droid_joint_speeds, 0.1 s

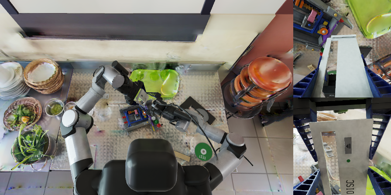R joints -51 -63 60 -110 -63 -3 -102, 466 0 212, 51 85 -13, 85 -47 25, 86. L joints -87 43 -47 -68 100 87 -12, 465 14 242, 2 -46 -89, 83 -48 27, 85. Camera 44 -2 1171, 41 -2 -91, 0 -100 2

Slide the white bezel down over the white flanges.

[0.00, 0.00, 0.00, 0.00, 0.00, 0.00, 0.00, 0.08, 0.00, 0.00, 0.00, 0.00, 0.00, 0.00, 0.00, 0.57]
